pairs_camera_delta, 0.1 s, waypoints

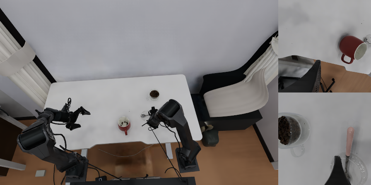R 117 163 1133, 15 -5 99, 18 98 2, 51. L -346 167 991, 52 22 82, 62 -77 -19, 99. Camera 1139, -2 -54 -84

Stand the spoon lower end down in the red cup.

R: position x=+11 y=-2 z=+49 rotation rx=+0.2 ry=-0.1 rz=+0.1 grip=-15 | L: position x=+0 y=+0 z=+0 rotation rx=-0.1 ry=+0.0 rz=+0.0 grip=+1
